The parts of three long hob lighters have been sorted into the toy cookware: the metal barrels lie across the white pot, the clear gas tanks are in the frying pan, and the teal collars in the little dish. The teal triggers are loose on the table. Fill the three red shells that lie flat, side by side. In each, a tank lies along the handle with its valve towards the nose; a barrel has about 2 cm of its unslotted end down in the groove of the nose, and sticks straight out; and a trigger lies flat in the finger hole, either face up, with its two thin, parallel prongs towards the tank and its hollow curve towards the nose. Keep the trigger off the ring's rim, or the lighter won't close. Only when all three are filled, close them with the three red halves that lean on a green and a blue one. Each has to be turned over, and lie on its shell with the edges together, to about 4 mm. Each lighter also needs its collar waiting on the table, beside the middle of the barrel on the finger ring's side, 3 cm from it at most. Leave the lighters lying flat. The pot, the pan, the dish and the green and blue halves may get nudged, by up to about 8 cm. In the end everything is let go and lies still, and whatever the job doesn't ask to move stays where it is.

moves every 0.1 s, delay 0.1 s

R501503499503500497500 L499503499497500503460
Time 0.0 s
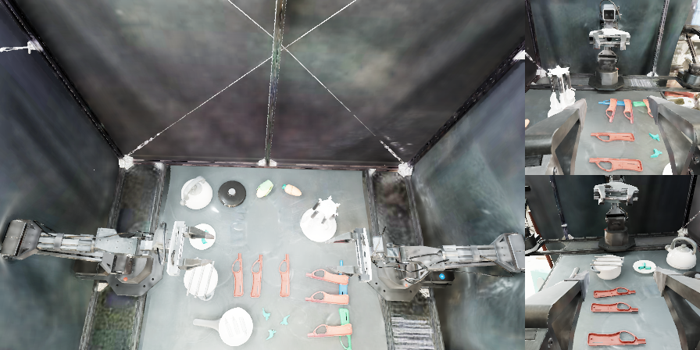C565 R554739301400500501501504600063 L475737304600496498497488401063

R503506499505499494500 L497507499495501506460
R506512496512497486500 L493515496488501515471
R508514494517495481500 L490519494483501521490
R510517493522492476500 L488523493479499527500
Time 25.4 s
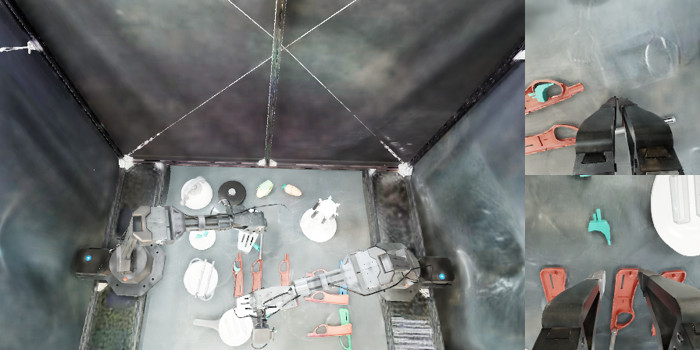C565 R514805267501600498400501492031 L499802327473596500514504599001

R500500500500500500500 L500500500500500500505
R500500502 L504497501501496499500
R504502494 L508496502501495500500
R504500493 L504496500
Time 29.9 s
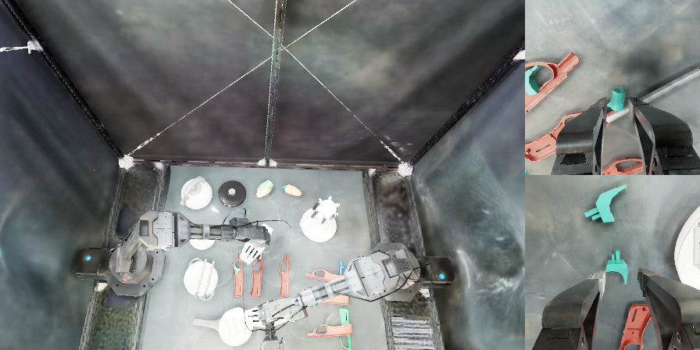C565 R516812263499600496400498491031 L505811318493600499554504584020

R503512502 L498505503
R502508501 L499503503
R501504501 L500501502
R501502501
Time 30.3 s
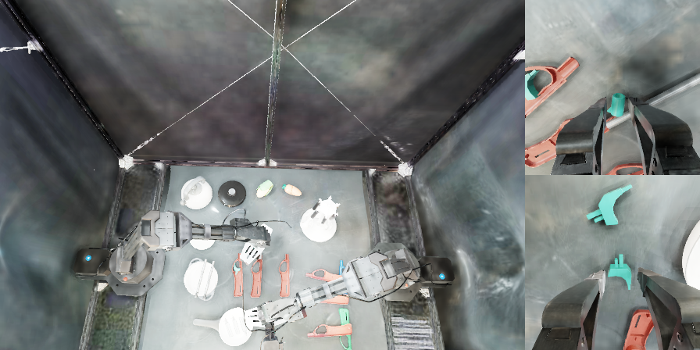C565 R517815263501600497400501491031 L505813318492600499554505584020

R501502501
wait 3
R500500502
R499501503
R499501503
R499500502
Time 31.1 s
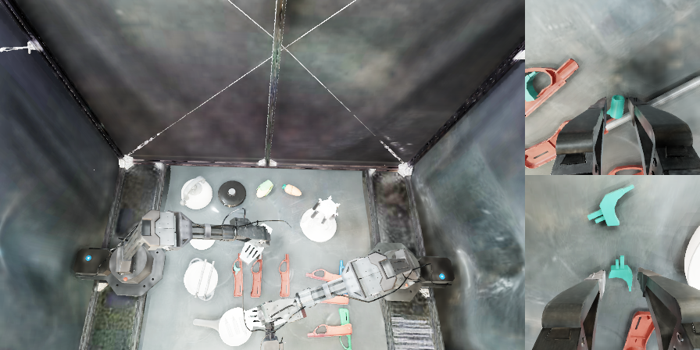C565 R517815263501600497400501490031 L505813318491600499553505585020

R499499502500500501481 L500500500500501500486
R499499502500500501481 L501500500500501500486
R499500502500500500489 L500500500500500500493
R499499502500501501492 L500500500500500500493
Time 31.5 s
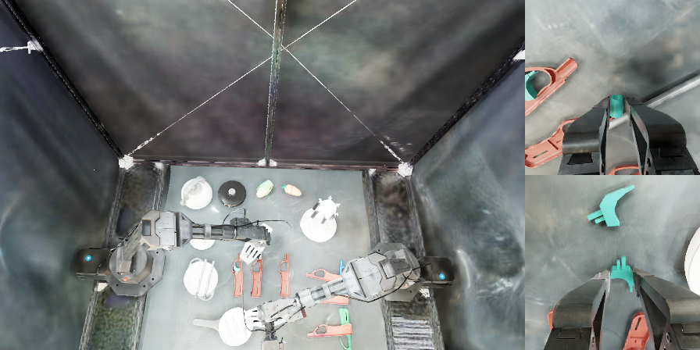C565 R517815263501600497401501490021 L505813318491600499553505585013

R499499502500501501492 L500500500500501500493
R500500502500501500492
R499499502 L501490500
R499499502 L501482500
R500500503 L501474504500494499490
L502468508501487497490
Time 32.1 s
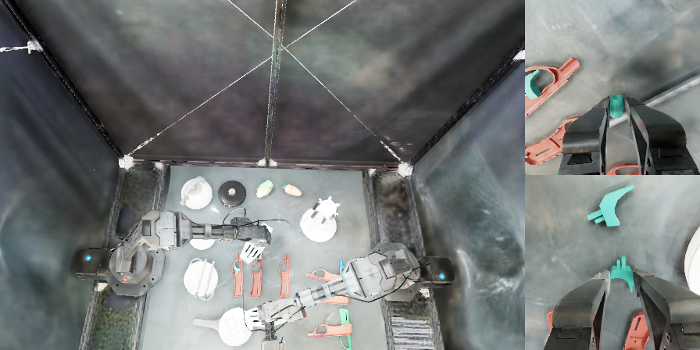C565 R517815263501600497401501490021 L505810318490599499552506585013

R500499502 L500472517502473494490
L498479524502462493490
L495488522502467494490
L493496517501475496490
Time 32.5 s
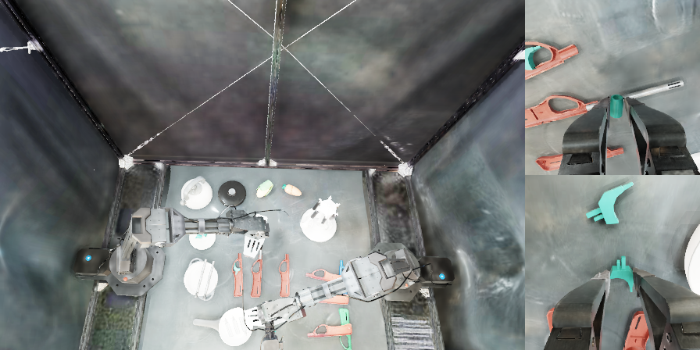C565 R517815263501600497400501491021 L505803325496600499516501599013

L495498506500488498490
L496498502500495499490
L496497499
L497497499
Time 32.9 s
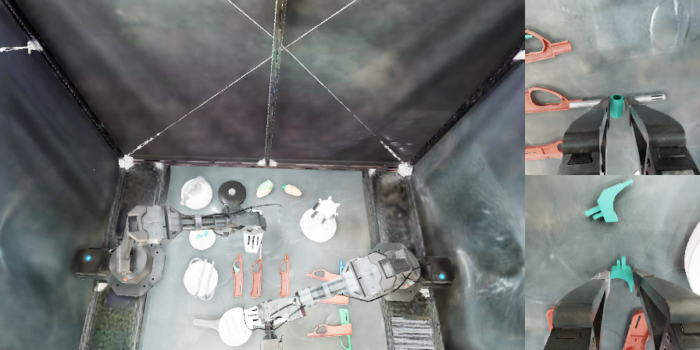C565 R517815264501600497400500491021 L505803327498600500506500600013

L497497499
L497497499
L498498500
hold
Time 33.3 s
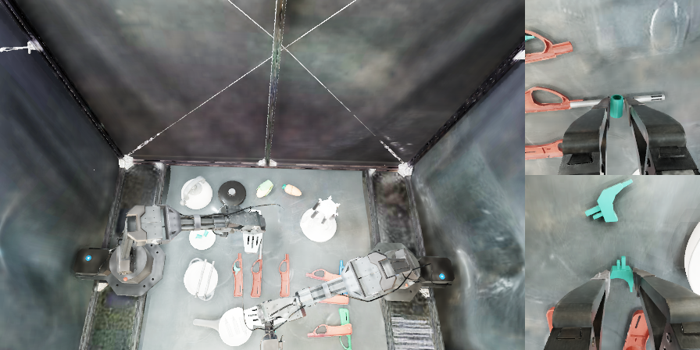C565 R517815264501600497400500491021 L504802327498600500506500600013

hold
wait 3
L500507500
L499514500
L499518500
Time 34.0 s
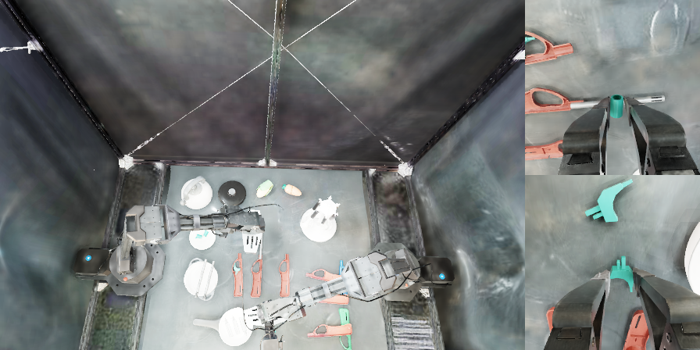C565 R517815264501600497400500491021 L504803327499600500505500600013

L498521500
L498521500
L497520500
L497518499
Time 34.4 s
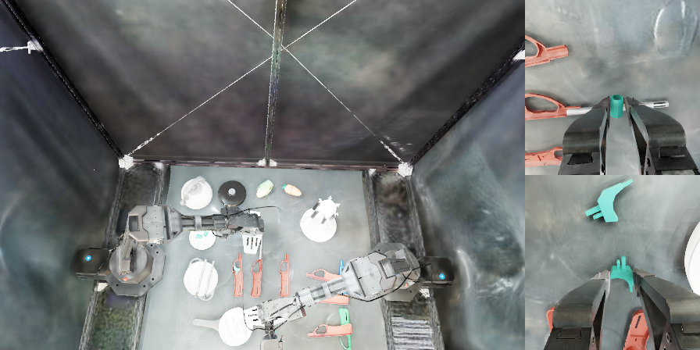C565 R517815264501600497400501491021 L504808327500600500505500600013

L497516500
L498513500
L498511500
L498509499
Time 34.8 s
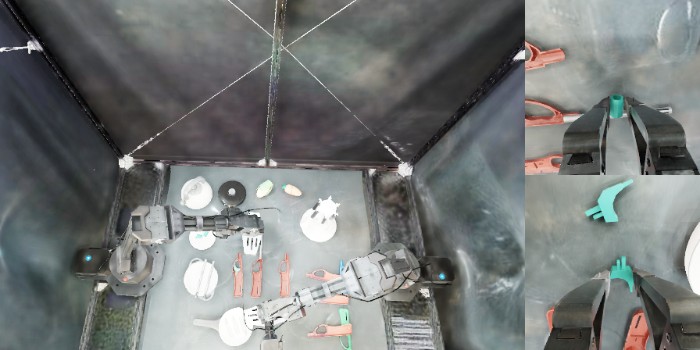C565 R517815264501600497400501491021 L504810327500600500505500600013

L498508500
L497508499
L497508500
L498505499
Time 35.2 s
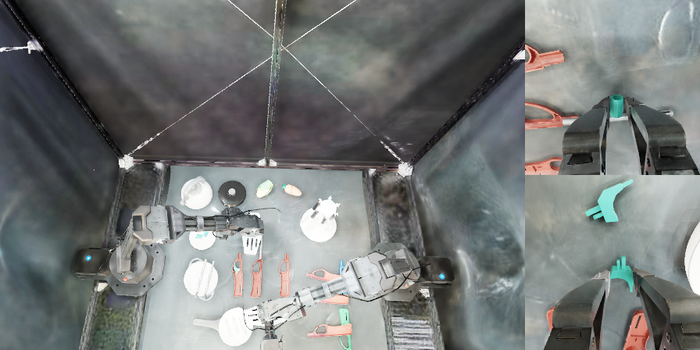C565 R517815264501600497400501491021 L504811327499600500505500600013

L499502499
hold
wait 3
L500500500500500500514
L499501500500500500509
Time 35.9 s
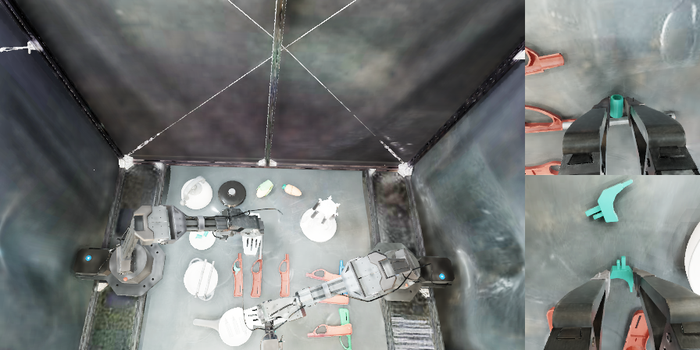C565 R517815264501600497400501491021 L504812327499600500505500600015

L500500500500500499506
hold
hold
hold
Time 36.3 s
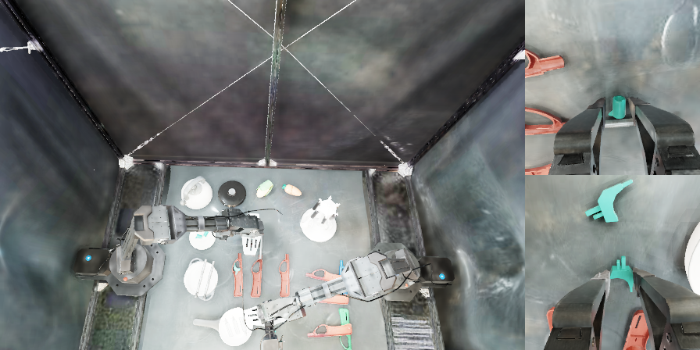C565 R517815264501600497400501491021 L503813327499600500505500600022

R499490501 L500490500
R500482500 L501481501
R498473505500501501490 L495469496500506499500
R495470510500502501490 L492461491501512498500
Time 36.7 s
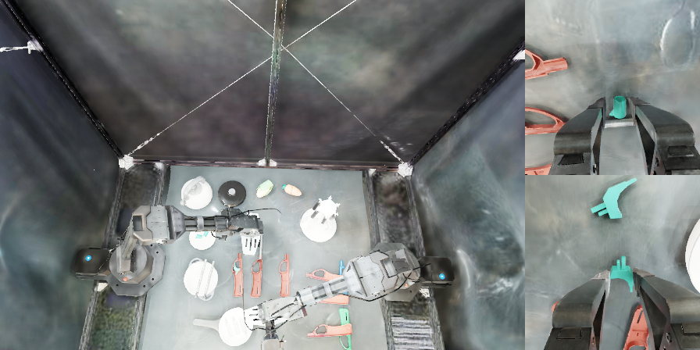C565 R518811264502600497400502491021 L502809327497600499507501600022

R491473523500506501490 L477458479501527498500
R488478536500509501490 L462462466500540499500
R486485547500511501490 L450466456500552499500
R485490552500512502490 L444470451501558500500
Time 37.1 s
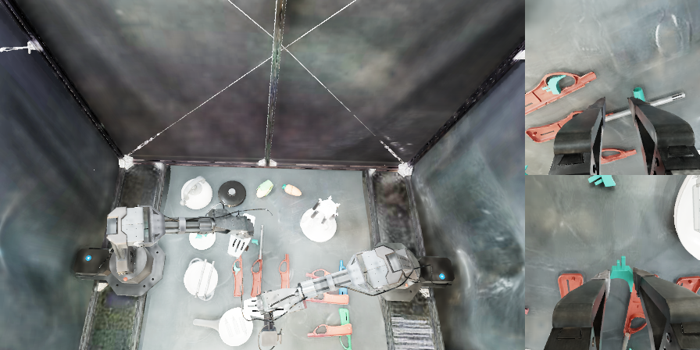C565 R516804274502600497400502499021 L490796318499600500549500587022

R486494553500513502490 L441478449501562500500
R485496553500513502490 L440485450501564500500
R486498549500512502490 L443493455501562500500
R487503546500511501490 L447497458501560500500
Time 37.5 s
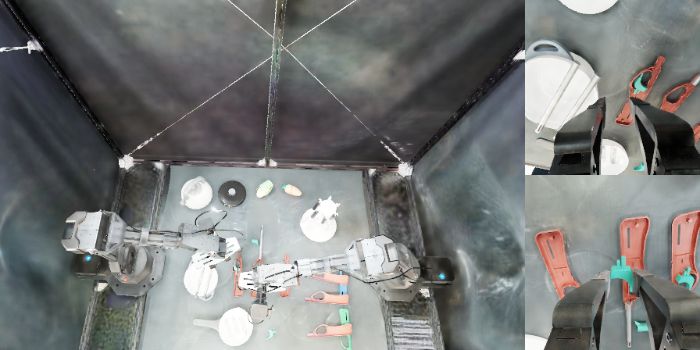C565 R511802291500600497401500514021 L470789301501600500596499527022

R490505534500508500490 L461500469501545500500
R494508524500505499490 L473502479501531501500
R496509511 L486503491501516501500
R497507504 L494503496501507501500
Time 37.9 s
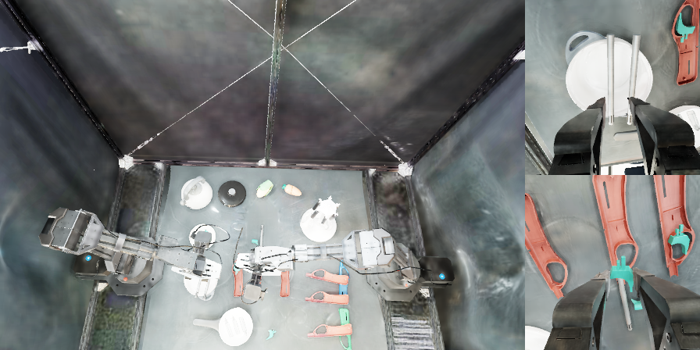C565 R509802300499600497402499522021 L459789293501600500599499484022

R497507502 L498502499501503500500
R497507502 L500502499
R498506502 L500502498
R498507501 L500502498
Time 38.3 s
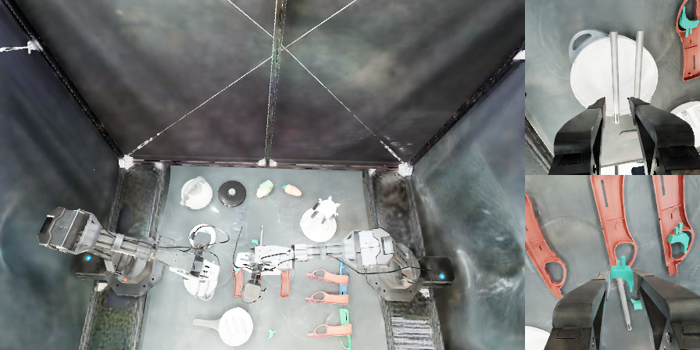C565 R509803300499600497402500522021 L459789292501600501598499483022

R499505502 L500502499
R499502502 L500502500
hold
hold
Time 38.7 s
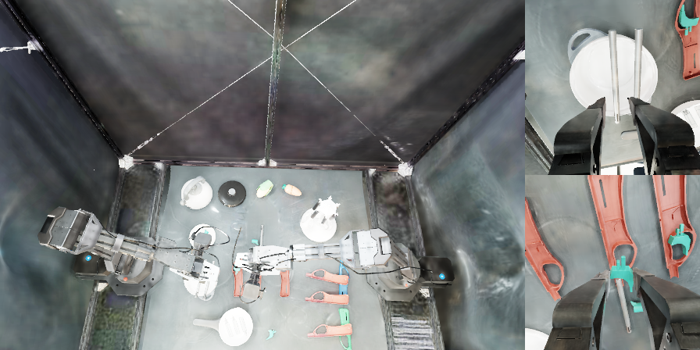C565 R509804301499600497402500522021 L459789292501600501598499481022

hold
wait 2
R500509498 L500508499
R501516497500500499490 L499516499500500501500
R503521497 L500519498
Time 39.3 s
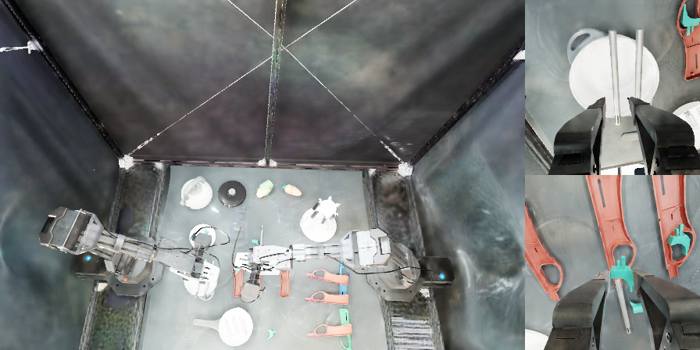C565 R508806301499600497402500522021 L459792292501600501598499481022

R504520496 L499518498
R505519496 L500516499
R505517496 L500514500
R505515496 L500511500
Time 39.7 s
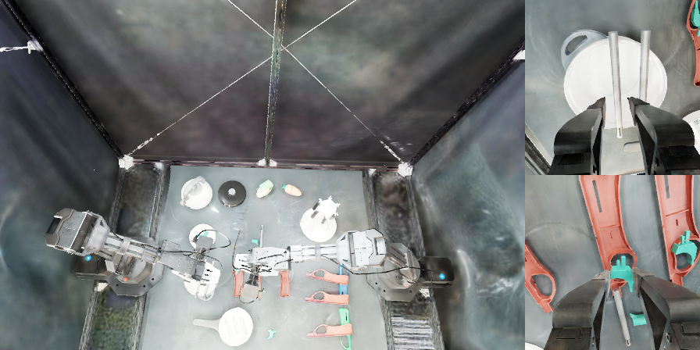C565 R508811301499600497402500522021 L459797292500600501598500480022

R505513496 L499509500
R504509496 L500505500
R503506497 L502502500500500499500
R504505496
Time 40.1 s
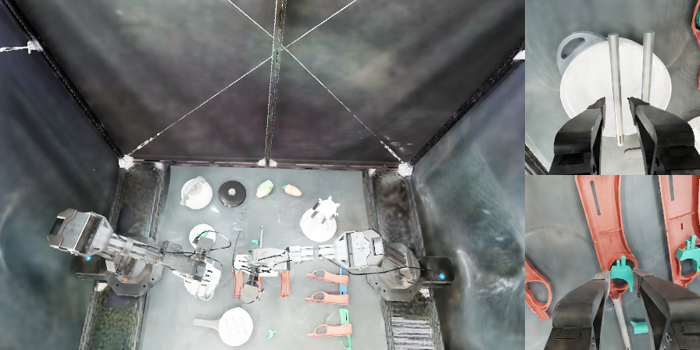C565 R508813301499600497402500522021 L459800291501600501598500480022

R503503496
R503502496
R503502496
R502502496
R502502497
R502502497
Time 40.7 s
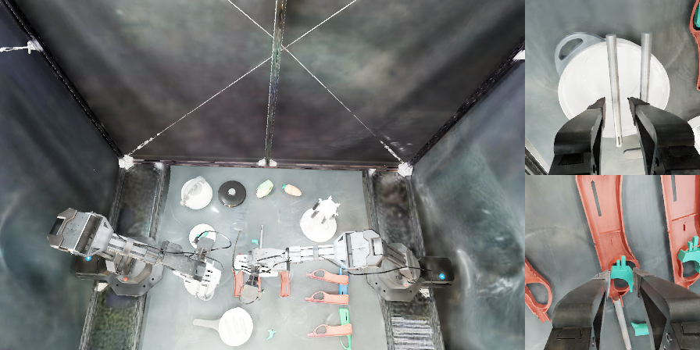C565 R508814301500600497402500522021 L459800292501600501598499480022

R502502498
R502501499
R502501500
hold
